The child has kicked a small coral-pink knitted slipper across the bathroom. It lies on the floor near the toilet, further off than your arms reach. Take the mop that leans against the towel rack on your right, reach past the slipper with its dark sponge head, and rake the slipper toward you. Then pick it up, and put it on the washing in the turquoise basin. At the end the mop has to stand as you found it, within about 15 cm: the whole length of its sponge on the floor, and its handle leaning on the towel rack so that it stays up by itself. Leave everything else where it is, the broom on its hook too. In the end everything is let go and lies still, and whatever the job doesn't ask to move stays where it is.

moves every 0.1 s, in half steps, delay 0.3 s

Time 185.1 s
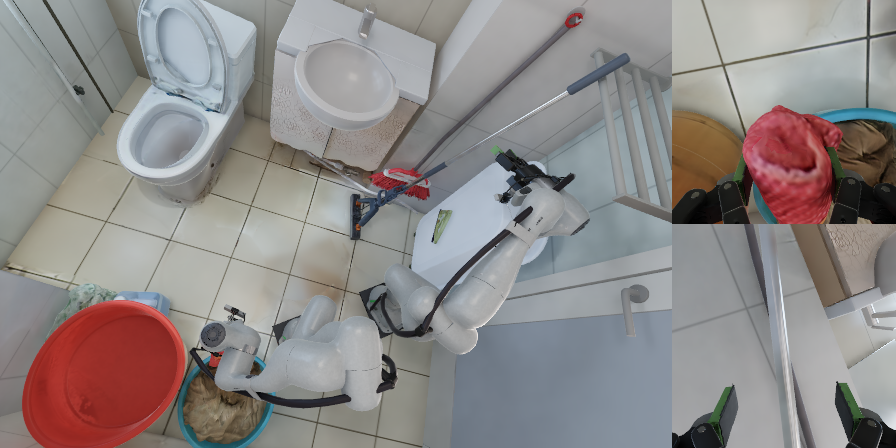C564 R686682412467530589409466478087e633710272 L472838257501600498594499465066e567704244

L507462403501508509490
L503464420502504507490
L503462414502502507490
L501462407501502509490e560532485
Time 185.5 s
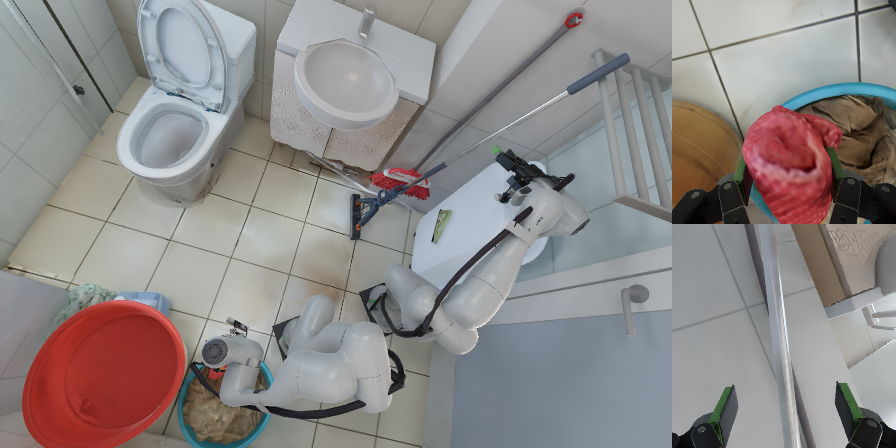C564 R686682412467530589409466478087e633710272 L474837246500600498592500461066e573707242

L500464404501502509490e557530484
L502462394501500509490
L502460388501500509490
L497460406500498506490
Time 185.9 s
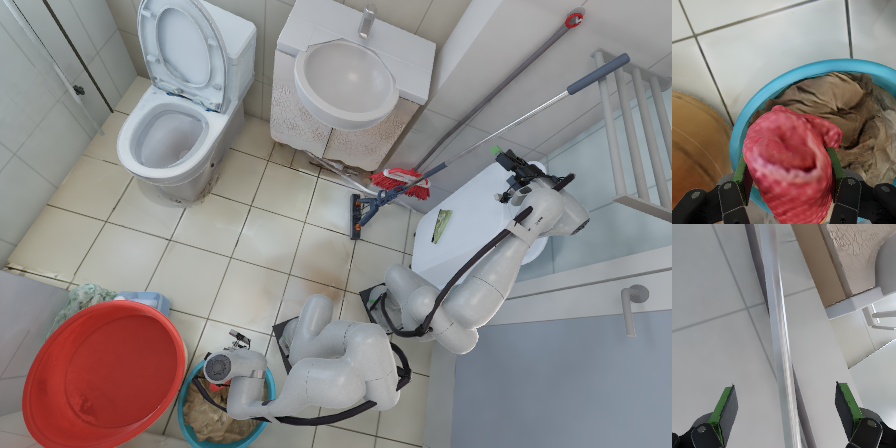C564 R686682412467530589409466478087e633709272 L476837236498600499591501459066e578709242

L498462404498498506490
L499464402498498506490
L501468396498500506490e531520485
L504472393497500508490e527520484
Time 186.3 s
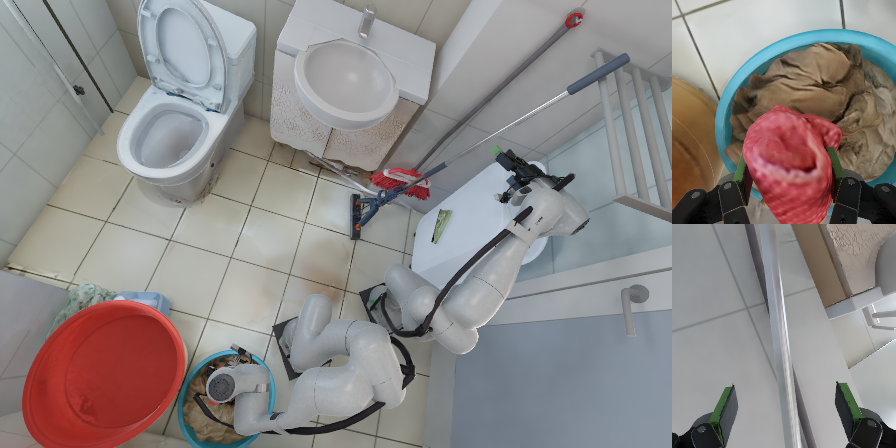C564 R686682412467530589409466478087e633709272 L478837225495600500591504458066e581710241

L503484403497498508490
L499494415497498509490
L492504433496498511490
L490510444496498511490
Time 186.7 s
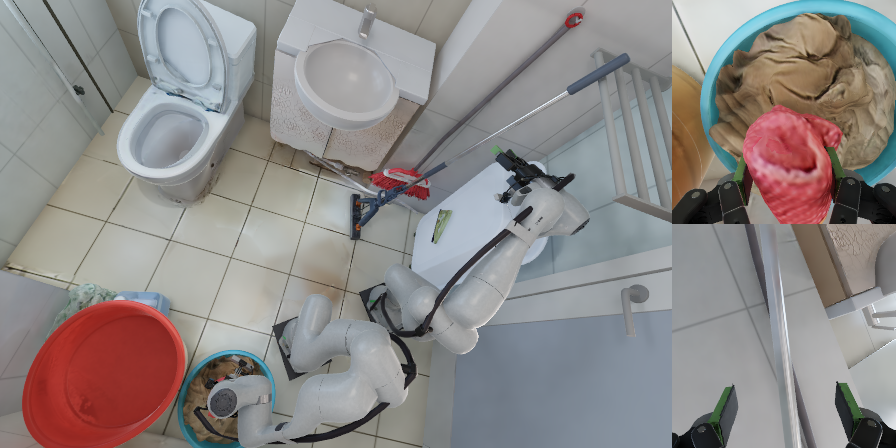C564 R686682412467530589409466478087e633709272 L479836215494600499591505458065e582711240

L491512454495500507490
L493516461496500505490
L494514464495500502490e472492488
L494512464493500502490e472492488
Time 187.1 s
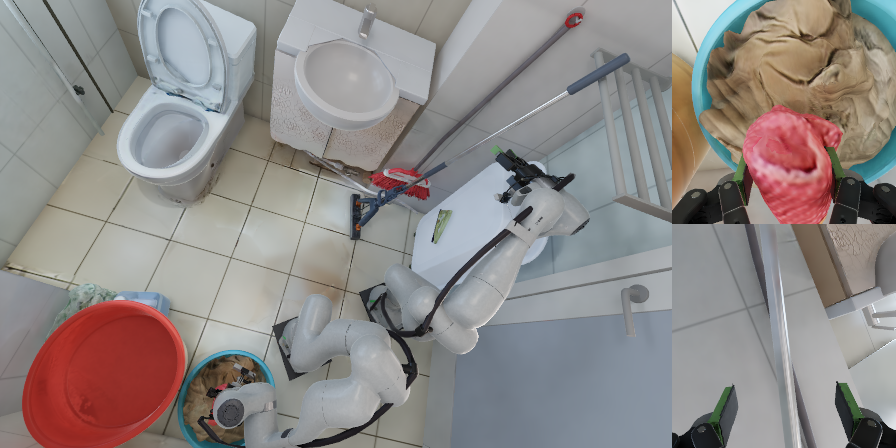C564 R686682412467530589409466478087e633709272 L479839210488599500590511459065e583712239

L494510462493498502490
L492504463495496502490
L492504463495494502490
L494506462493494502490
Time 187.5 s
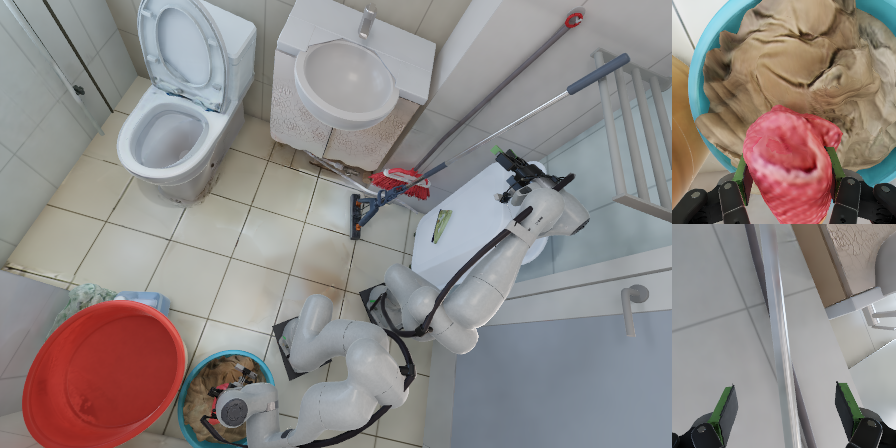C564 R686682412467530589409466478087e633709272 L479842210486599500589512457065e581712237

L496504463494494500490
L498502465494494498490e479492495
L499500466495494496490
L500498464495494496490
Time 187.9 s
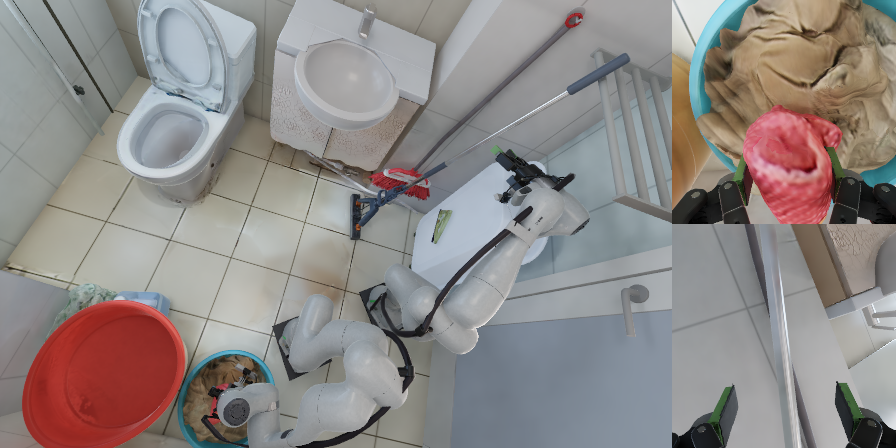C564 R686682412467530589409466478087e633709272 L479844210484599499589515457065e580712237

L500498464495494496490
L500498464495494496490
L500496464495494496490
L501498466495496496490
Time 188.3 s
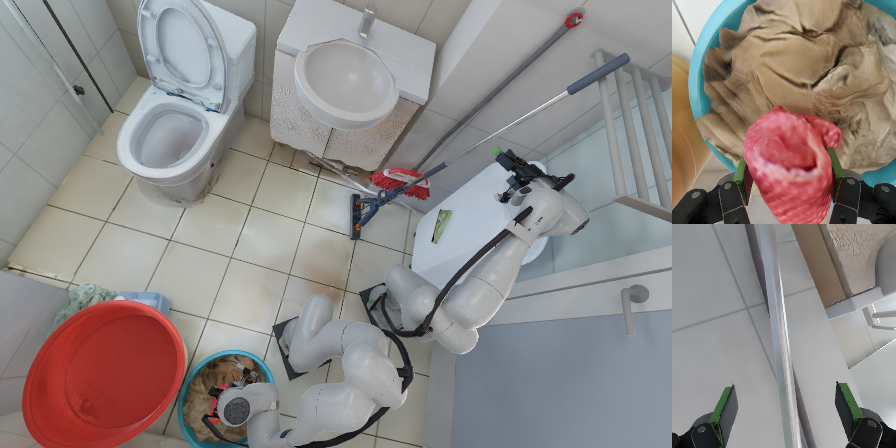C564 R686682412467530589409466478087e633709272 L479844210483599499589515457065e579711236

L502498475
L503500486
L502500494
hold
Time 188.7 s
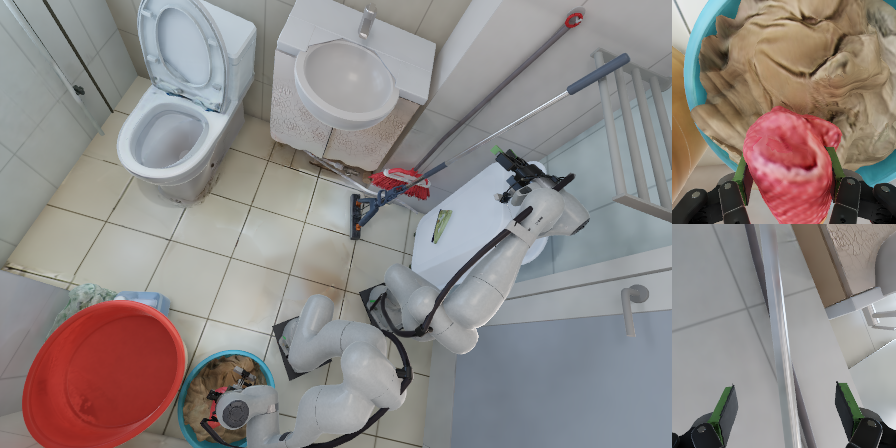C564 R686682412467530589409466478087e633709272 L478844206484599498590514458065e578711236

hold
L501498504
L501498504
L501498504
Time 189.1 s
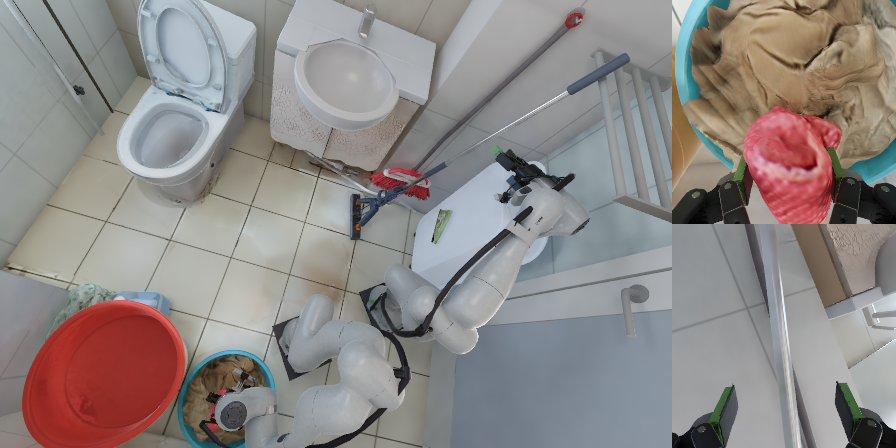C564 R686682412467530589409466478087e633709272 L478844205485599496590512458065e576710236

L501498504
L501498504
L501498504
L501498504
L501498504501500503523
L499496504501500503523
L499496504501500503523
L499494504501500503516
L497492503
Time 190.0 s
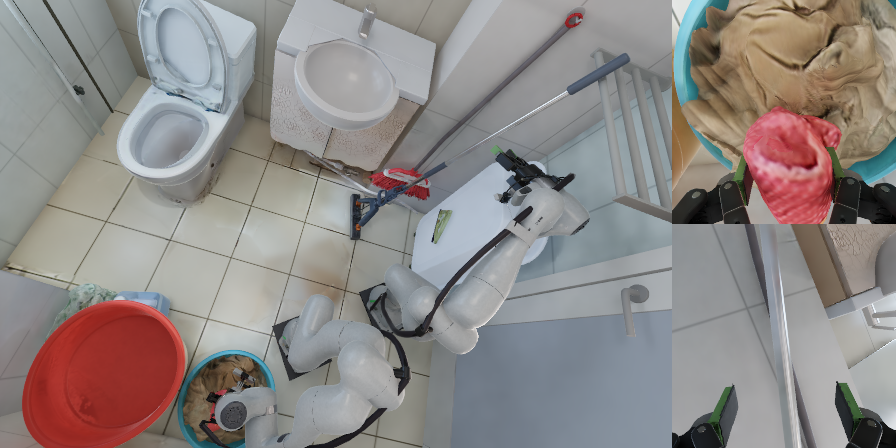C564 R686682412467530589409466478087e633709272 L479844205486599496590511458069e576710236

L497492503
L495482502e536518494
L494472500e546524495
L491452495
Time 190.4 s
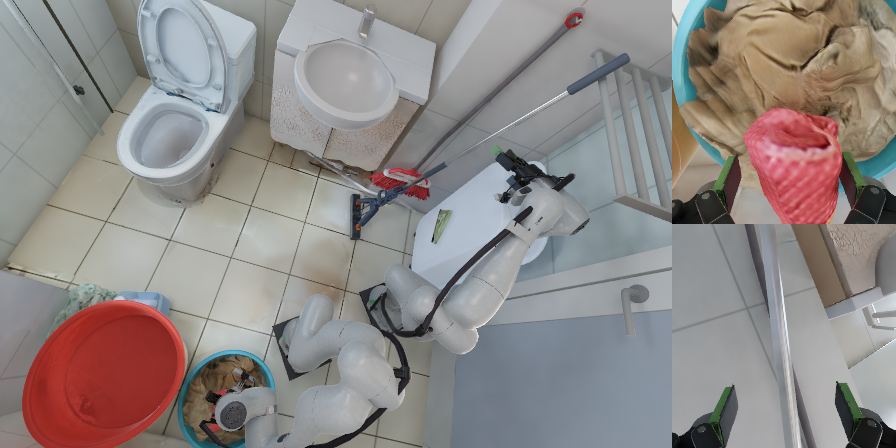C564 R686682412467530589409466478087e633709272 L479844205486599496590511459088e577711236

L488434485
L486418480
L483412481
L484416486505502504500
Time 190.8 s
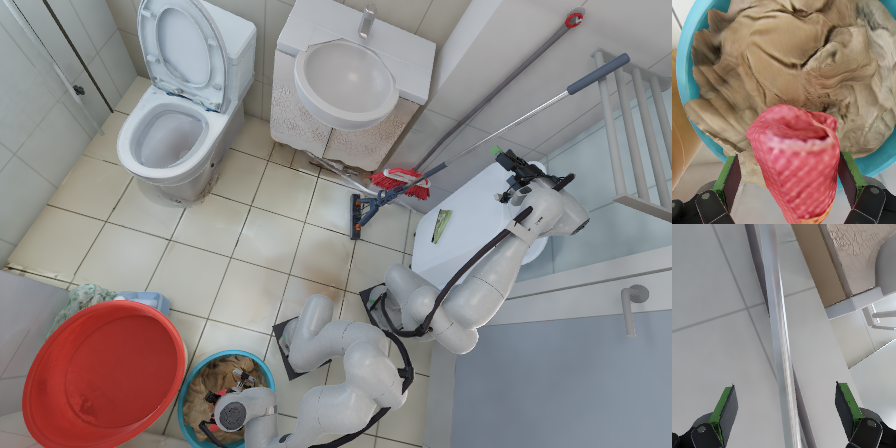C564 R686682412467530589409466478087e633709272 L479841204487599496590510458088e581712236

L485424488505504504500
L487440493506504502500
L489450496506506502500
L491464501506506500500e514514490
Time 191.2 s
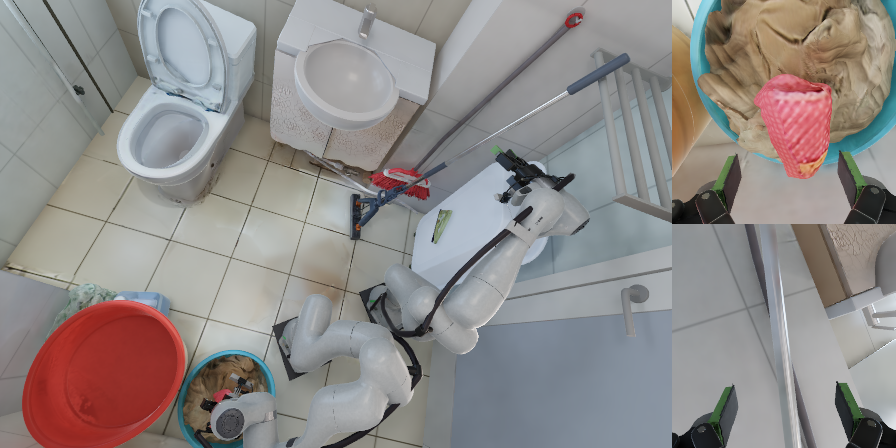C564 R686682412467530589409466478087e633709272 L477829200486599494591511460088e590717238

L490474503504506499500
L491484507504506499500
L490490511506506500500
L489494513506506500500
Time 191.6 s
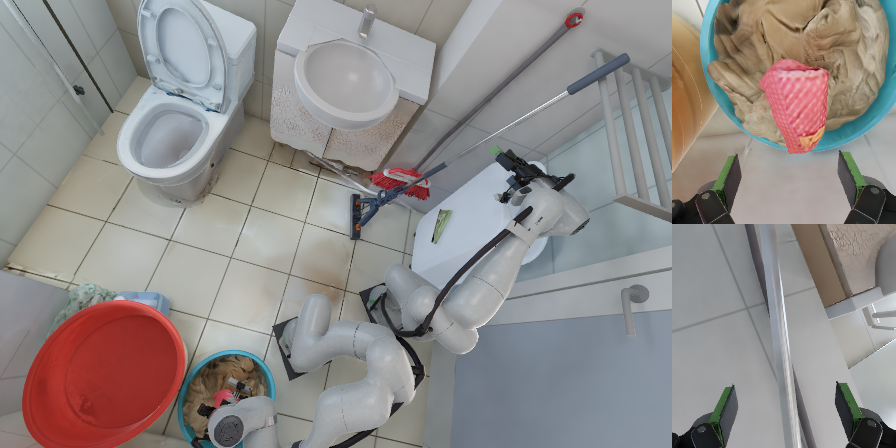C564 R686682412467530589409466478087e633709272 L477822198485599494591511461088e594720238

L489496513506506500500
L490496511504506499500
L490496511504506499500
L490498509504506499500
